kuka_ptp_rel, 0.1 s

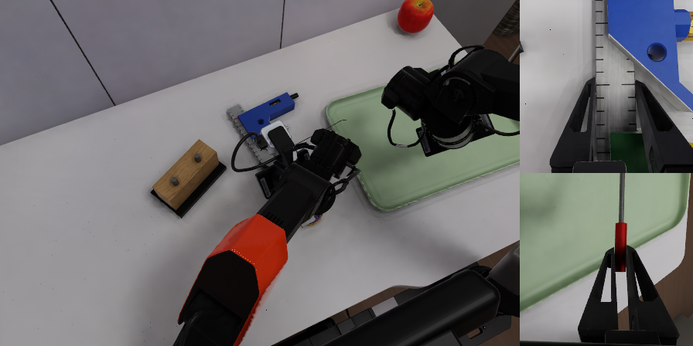R joints 14 102 -73 66 -37 28, 258 -372 101, 8 -60 -79, -23 -78 57, 8. L joints -58 144 -121 39 43 -53, 383 -60 17, 72 8 -69, 11 -99 1, 30. Camera 91 90 687, 38 -17 -91, -40 -92 0

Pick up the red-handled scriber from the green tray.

R: GRIP(0.0)
L: PTP_REL {A1 -0.26, A2 -0.25, A3 0.76, A4 -0.31, A5 0.11, A6 -0.27}
L: GRIP(0.0)
